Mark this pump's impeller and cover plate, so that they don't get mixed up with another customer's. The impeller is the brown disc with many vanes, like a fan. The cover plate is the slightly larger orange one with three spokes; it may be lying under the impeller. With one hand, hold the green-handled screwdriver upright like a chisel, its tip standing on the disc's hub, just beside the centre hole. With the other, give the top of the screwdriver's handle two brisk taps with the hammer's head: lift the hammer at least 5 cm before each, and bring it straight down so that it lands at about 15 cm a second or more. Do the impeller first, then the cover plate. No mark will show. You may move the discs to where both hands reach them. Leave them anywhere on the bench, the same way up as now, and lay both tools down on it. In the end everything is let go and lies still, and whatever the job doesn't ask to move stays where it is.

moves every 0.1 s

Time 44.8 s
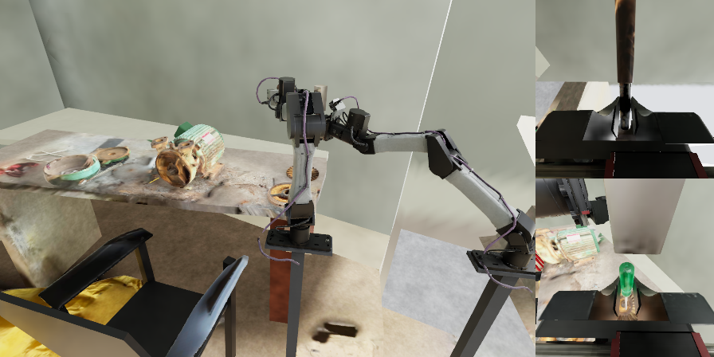C530 R544611546431487571571501570022 L538579559536501593500400501021

R500505500 L499495500
R500505500 L499495500
R500505500 L500495500
R500506500 L500495500
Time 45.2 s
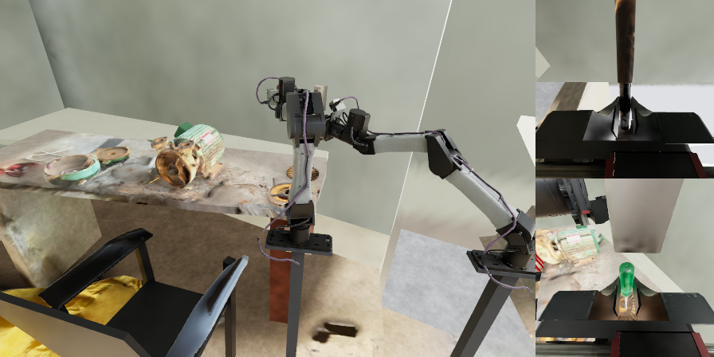C530 R544610546431486571571500570022 L538579559536501593500400501021

R500505500 L500495500
R500505500 L500495500
R500505500 L500495500
R500505500 L500496500
R500505500 L500495500
R500503500 L499484499500500498490
R500501500499500500490 L498473498497500496490
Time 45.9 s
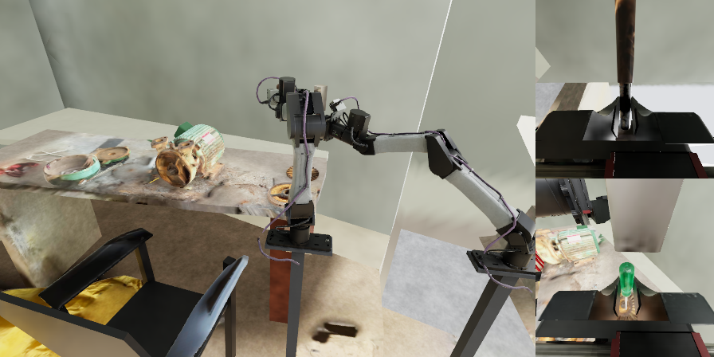C530 R544610546430485570571500570022 L538578559536502593501400501021

L497462498495500494490
L496452497494500493490
L496448496494500492490
L495452495492500491490
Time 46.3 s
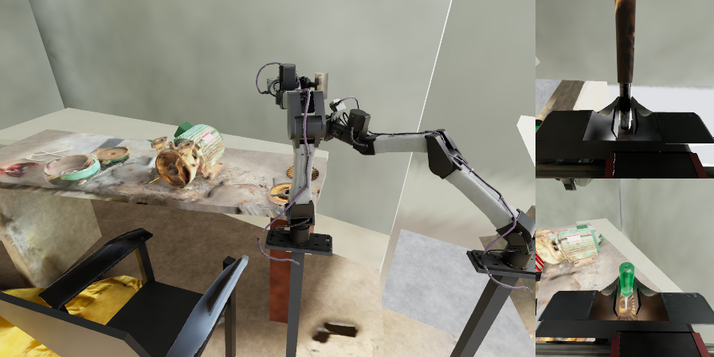C530 R544610546430485570571500570022 L538566559536503593497400504021

L495459496489500490490
L494466497487501490490
L496483499488501492490
L495499502489501494490
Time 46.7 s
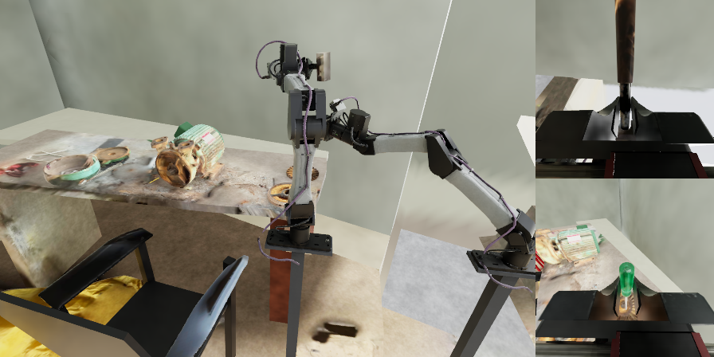C530 R544610546430485570571500570022 L538550556536502593492401506021

L495529506489501495490
L494549508489501496490
L494559507491500496490
L495561506493500497490
